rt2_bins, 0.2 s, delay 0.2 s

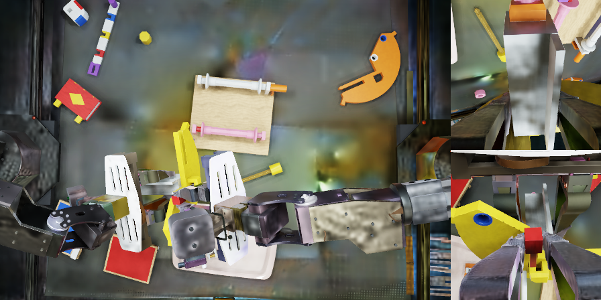R -58 67 267, 2 76 -65, 96 16 22, 13. L -39 93 200, 26 -51 -82, 96 14 22, 27. Camera -6 -4 846, 4 1 -100, 1 -100 -1

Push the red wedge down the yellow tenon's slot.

0 127 128 129 128 128 128 255 128 128 128 128 128 128 255
